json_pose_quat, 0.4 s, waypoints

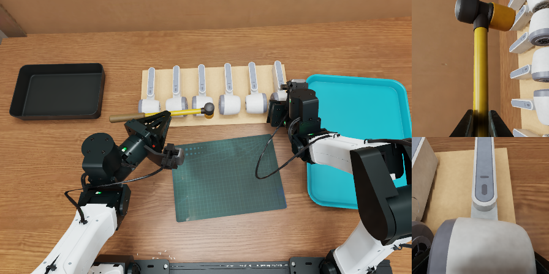R 454 -172 37, 77 6 -63, 1 -100 -8, 65. L 344 141 194, 79 -58 -19, -25 -1 -97, 13. Camera 65 39 801, 35 2 -94, -1 -100 -2
{"right": {"position": [0.454, -0.172, 0.037], "rotation": [0.039, -0.903, 0.011, -0.427], "gripper": 0.065}, "left": {"position": [0.344, 0.141, 0.194], "rotation": [0.241, -0.401, 0.660, -0.588], "gripper": 0.013}}

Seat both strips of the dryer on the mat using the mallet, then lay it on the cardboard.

{"right": {"position": [0.447, -0.182, 0.120], "rotation": [0.051, -0.867, 0.017, -0.496]}, "left": {"position": [0.331, 0.095, 0.155], "rotation": [0.032, -0.534, 0.625, -0.568], "gripper": 0.000}}
